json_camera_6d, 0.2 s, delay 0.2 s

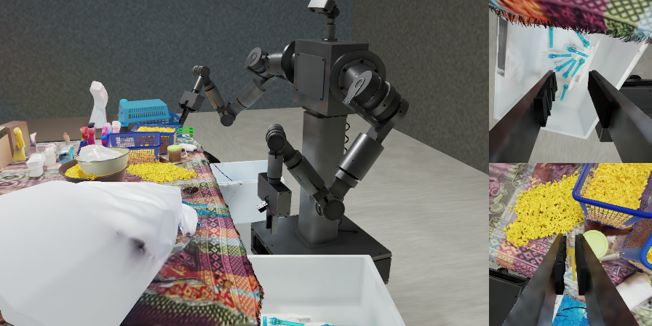R -337 -220 2306, -41 91 -2, -56 -24 79, 9. L 89 213 1418, -3 93 36, -35 -34 87, 32. Camera 815, 0 -94 -34
{"right": {"position": [-0.337, -0.220, 2.306], "rotation": [-0.717, -0.340, -0.609, -0.561, -0.237, 0.793], "gripper": 0.009}, "left": {"position": [0.089, 0.213, 1.418], "rotation": [-0.938, 0.102, -0.332, -0.346, -0.345, 0.873], "gripper": 0.032}}

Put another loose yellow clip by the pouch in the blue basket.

{"right": {"position": [-0.381, -0.216, 2.304], "rotation": [-0.750, -0.385, -0.538, -0.492, -0.219, 0.843], "gripper": 0.005}, "left": {"position": [0.089, 0.213, 1.418], "rotation": [-0.938, 0.101, -0.332, -0.346, -0.345, 0.873], "gripper": 0.031}}
